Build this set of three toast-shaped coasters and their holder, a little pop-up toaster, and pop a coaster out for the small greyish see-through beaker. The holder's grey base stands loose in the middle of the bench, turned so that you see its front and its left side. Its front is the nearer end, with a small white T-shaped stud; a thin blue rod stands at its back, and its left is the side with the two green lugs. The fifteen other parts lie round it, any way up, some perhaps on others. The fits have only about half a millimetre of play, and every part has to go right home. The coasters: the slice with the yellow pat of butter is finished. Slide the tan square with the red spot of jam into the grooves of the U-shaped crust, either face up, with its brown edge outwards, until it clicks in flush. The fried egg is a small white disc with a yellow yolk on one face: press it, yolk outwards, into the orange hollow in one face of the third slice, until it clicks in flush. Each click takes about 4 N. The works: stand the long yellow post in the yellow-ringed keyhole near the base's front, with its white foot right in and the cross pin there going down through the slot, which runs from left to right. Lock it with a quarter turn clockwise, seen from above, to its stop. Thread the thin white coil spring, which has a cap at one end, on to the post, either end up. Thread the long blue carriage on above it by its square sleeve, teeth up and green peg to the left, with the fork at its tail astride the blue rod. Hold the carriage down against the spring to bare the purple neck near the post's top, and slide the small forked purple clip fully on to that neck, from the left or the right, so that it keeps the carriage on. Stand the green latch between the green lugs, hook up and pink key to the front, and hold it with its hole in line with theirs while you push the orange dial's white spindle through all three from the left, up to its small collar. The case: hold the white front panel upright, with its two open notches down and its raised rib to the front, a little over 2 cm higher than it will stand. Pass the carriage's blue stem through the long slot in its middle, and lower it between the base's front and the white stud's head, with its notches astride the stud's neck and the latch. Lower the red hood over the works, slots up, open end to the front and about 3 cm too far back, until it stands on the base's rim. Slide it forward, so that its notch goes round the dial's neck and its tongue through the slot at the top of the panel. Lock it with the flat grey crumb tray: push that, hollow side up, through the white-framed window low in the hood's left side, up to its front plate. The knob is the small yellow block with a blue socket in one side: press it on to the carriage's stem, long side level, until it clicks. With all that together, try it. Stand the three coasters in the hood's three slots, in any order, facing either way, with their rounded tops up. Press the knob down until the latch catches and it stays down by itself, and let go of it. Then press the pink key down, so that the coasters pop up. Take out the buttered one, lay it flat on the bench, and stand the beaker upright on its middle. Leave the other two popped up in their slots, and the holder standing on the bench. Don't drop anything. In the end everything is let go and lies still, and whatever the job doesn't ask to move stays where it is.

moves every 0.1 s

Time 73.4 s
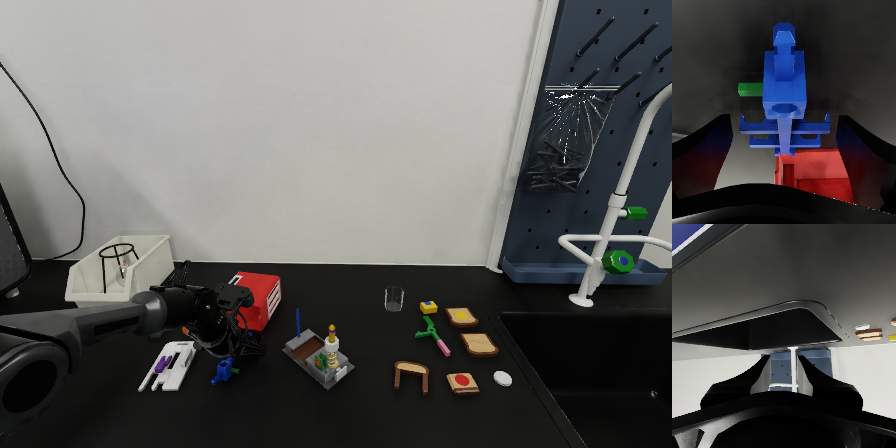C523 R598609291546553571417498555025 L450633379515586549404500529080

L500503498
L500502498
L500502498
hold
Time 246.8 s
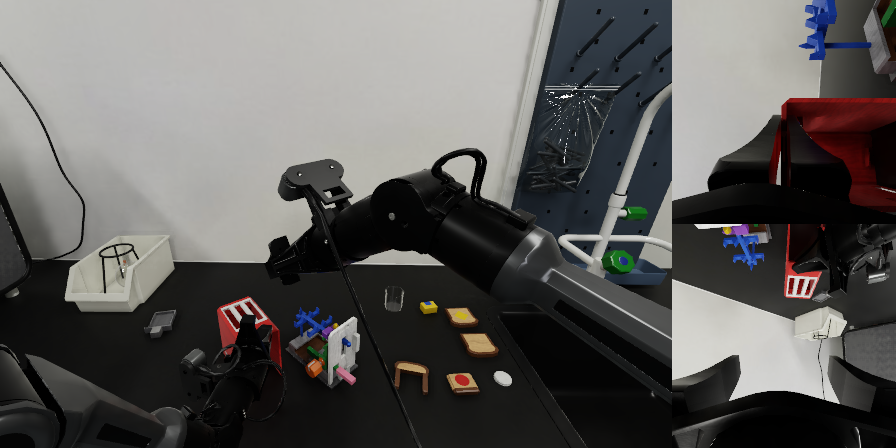C523 R486556349452556568420504440085 L469606369509502600500600498004

L498497499
L498497500502499500523
L498497500502499500523
L498497500502499500516
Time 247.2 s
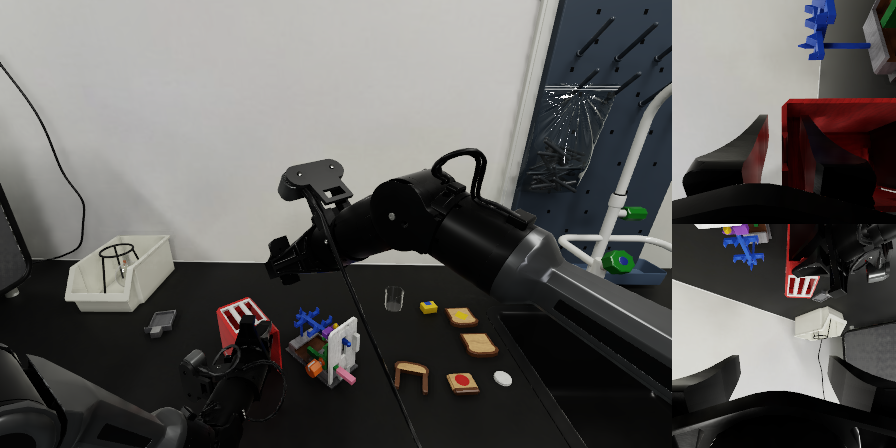C523 R486556349452556568420504440085 L469606369509502600500600498025

L498496500
L498496500
L498495500
L498495500
L498495500
L499495500
L499495500
L499495500
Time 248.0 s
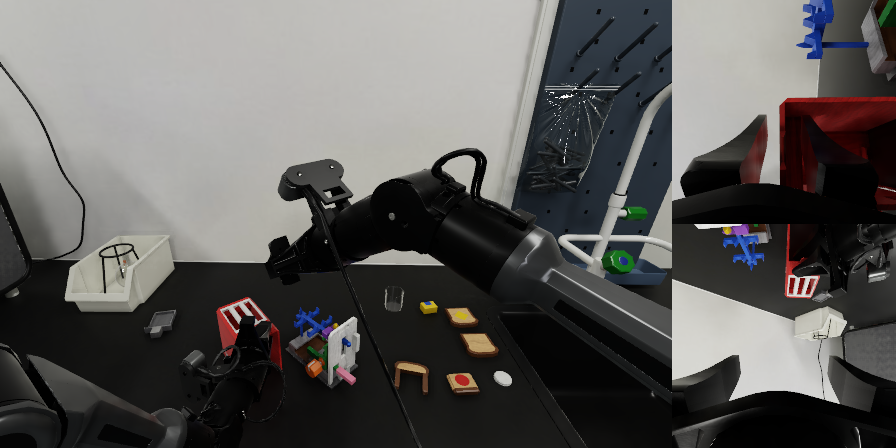C523 R486556349452556568420504440085 L469607368509502600500600498025

L499494500
L499495500
L499495500
L499494500
R495504502 L498495491501500500500
R490508505 L496496481499500500500
R486511508499499499500 L495495474496500500500
R482514509 L495493472495500500500
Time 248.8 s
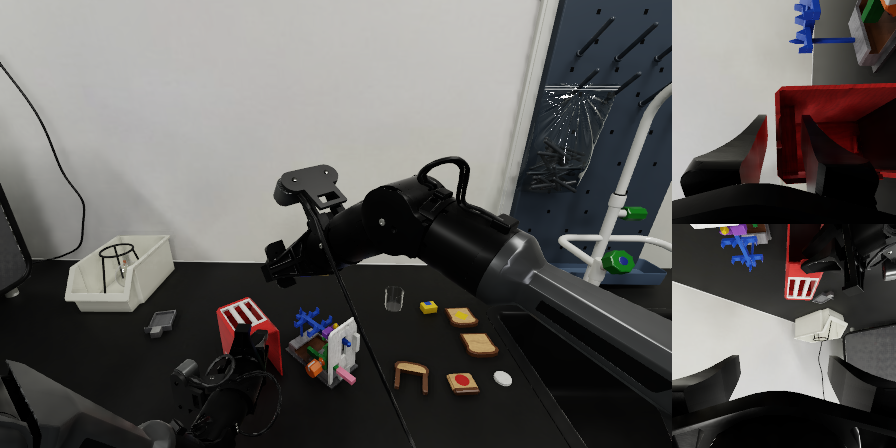C523 R484559351453557567420504440085 L468606362509505599499600495025

R482512508 L496496472493500500500
R482511507499500500500 L497503471490500501500
R483509507 L499509476490502508474
R483508507 L501515480490504516474
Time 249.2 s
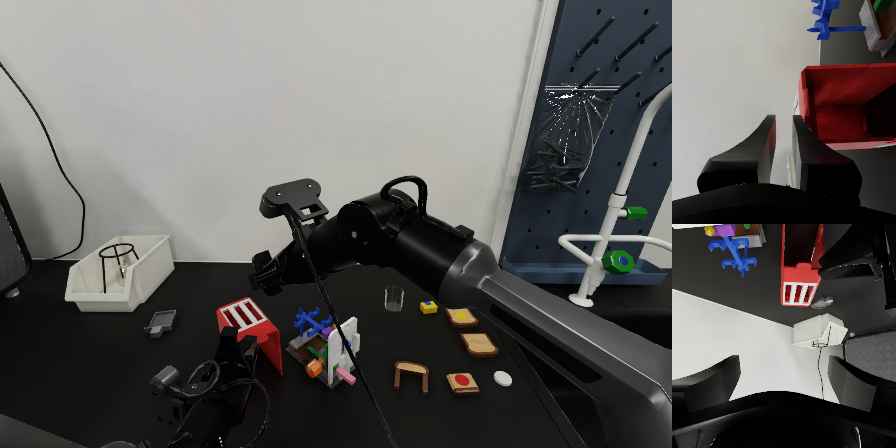C523 R479564353453559566420504440085 L465601354507504600496600496006

R483508507500500501500 L504521483490506522488
R483508507 L507525482489507524500
R484508507 L509528481489508525500
R484507507500500501500 L510530481488509525500
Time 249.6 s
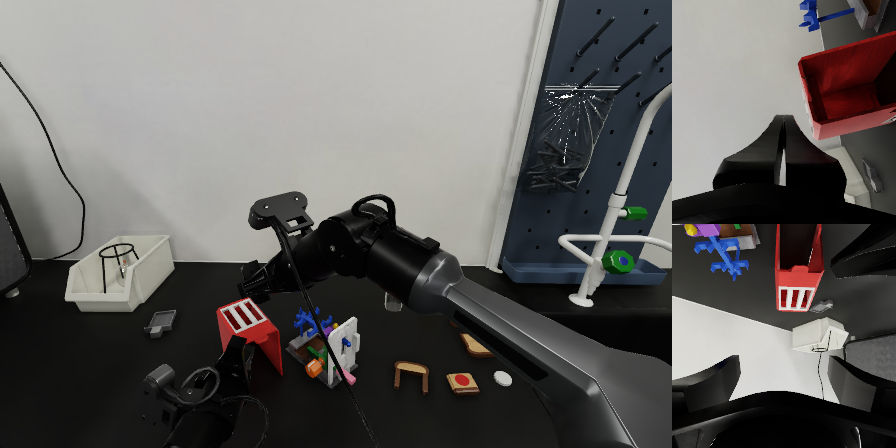C523 R474570356454560565420503440085 L465600349509504599471596499000

R484506506 L511532480488510525500
R485506506 L512533479488510526500
R486506505 L513535478487511526500
R485505505501500501500 L513536478487511526500
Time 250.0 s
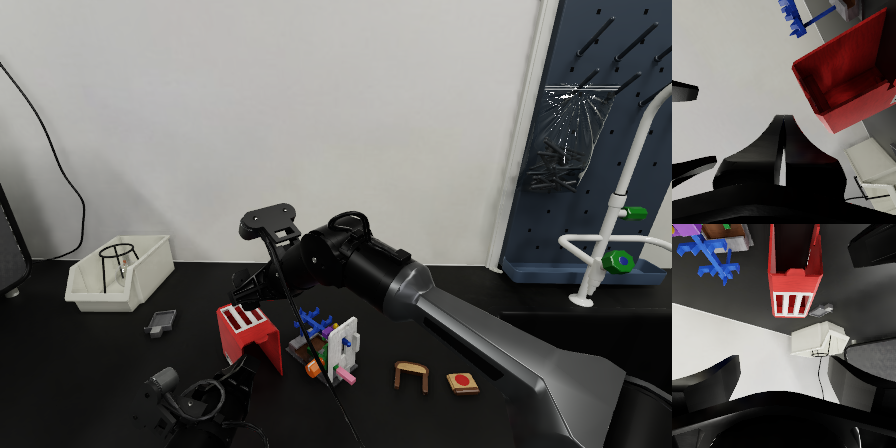C523 R470575359454561565420503440085 L467600344515505599448585503000

R485504505 L513537478487511526500
R485504505501500502500 L513538478487512526500
R486504505 L513538478487512526500
R487504505501500502500 L514539477488512526500
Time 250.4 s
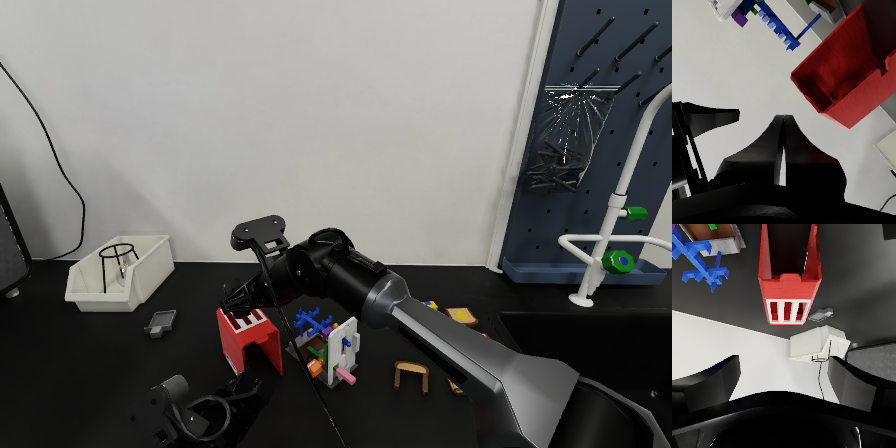C523 R465581362454562564419502441085 L469602338521508597428569510000

R487503505 L514539477488512527500
R487502504501501502500 L513539478488512527500
R487502503 L512539479489512527500
R488502503 L511539479489512527500
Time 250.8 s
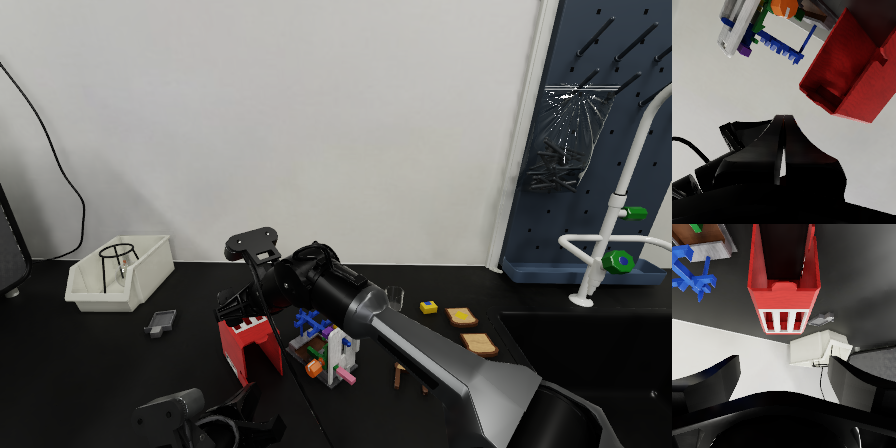C523 R462587364455562564419501442085 L472603334527511596414548519000

R489503503501500501500 L511539480490512527500
R489502503 L510538480490512527500
R491501502 L509537482490511525500
R493500500501500501500 L508536484489509523500
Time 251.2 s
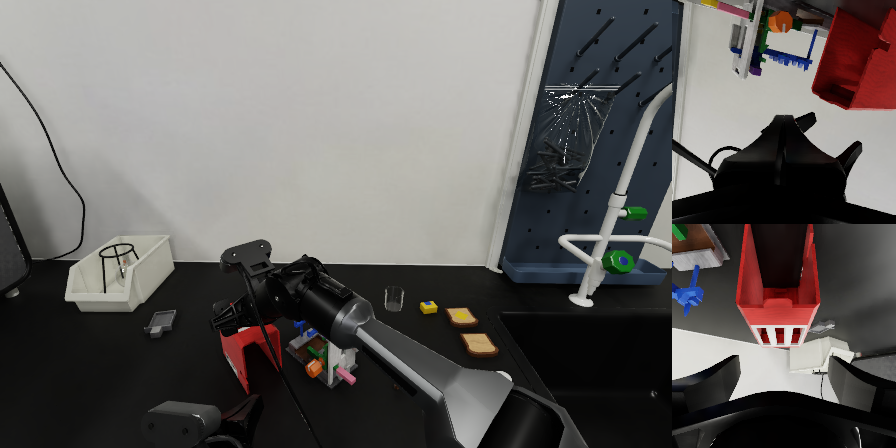C523 R459594366456564563419501442085 L474605330532513594407524529000

R494496499 L507536486489508520500
R496490499 L505536489487506514500
R496488498502500501500 L504535490487505512500
R497488498 L504534490487505512500
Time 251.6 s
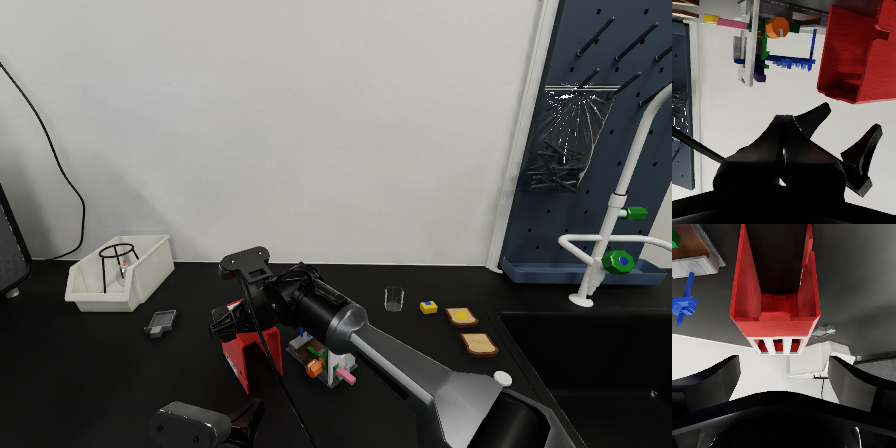C523 R458597367456564563418501442085 L474605329533515593406511532000

R497490497 L505534490488506514500
R498493497501499500500 L505534490488506514500
R498494497 L505534490487506513500
R499492497 L504534490486505510500
